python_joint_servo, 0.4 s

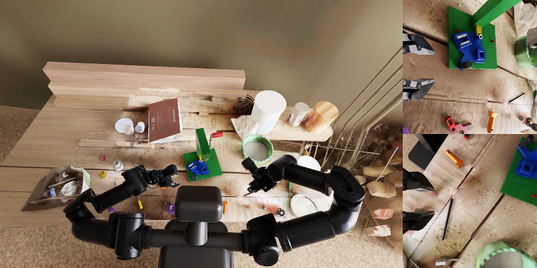R joints 34 -114 -24 -132 -123 55 -27, 298 -287 180, 13 5 -99, 60 -80 4, 35. L joints -18 62 -41 -133 31 50 -27, 359 132 92, 26 -59 -77, -95 -30 -9, 44. Camera -110 -7 1276, 56 0 -83, 4 -100 2
right.servo_j([0.598, -1.998, -0.413, -2.298, -2.153, 0.960, -0.478])
right.gripper.move(0.035)
left.servo_j([-0.312, 1.087, -0.712, -2.320, 0.538, 0.867, -0.473])
left.gripper.move(0.044)

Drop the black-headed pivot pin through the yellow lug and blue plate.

right.servo_j([0.658, -2.024, -0.455, -2.294, -1.937, 1.002, -0.291])
right.gripper.move(0.034)
left.servo_j([-0.291, 1.274, -0.744, -2.312, 0.443, 0.678, -0.612])
